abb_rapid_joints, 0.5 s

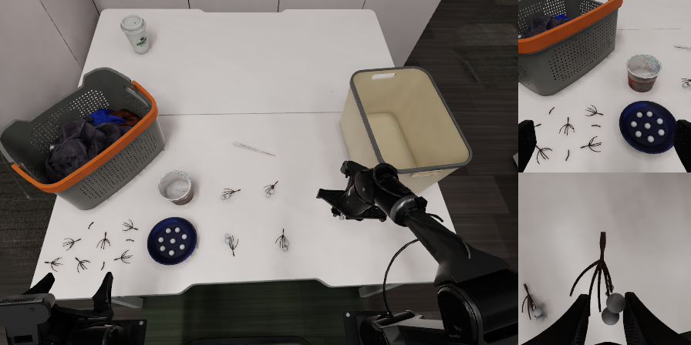R joints 12 88 -53 -3 55 35, 273 -249 135, 9 1 -100, -38 -92 -4, 24. L joints 1 -1 -28 -2 63 3, 104 305 268, 88 0 -47, -1 -100 -2, 100. Camera -2 -2 866, 48 -5 -88, -3 -100 3
T_ROB_R: MoveAbsJ [12.4,88.1,-53.1,-2.7,54.8,35.4], vmax, fine, tool0;
T_ROB_R: g_MoveTo 23.7;
T_ROB_L: MoveAbsJ [1.2,-1.3,-28.3,-1.5,62.9,3.1], vmax, fine, tool0;
T_ROB_L: g_MoveTo 99.8;

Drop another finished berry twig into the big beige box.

T_ROB_R: MoveAbsJ [2.0,83.3,-75.6,-2.5,66.3,43.0], vmax, fine, tool0;
T_ROB_R: g_MoveTo 19.4;
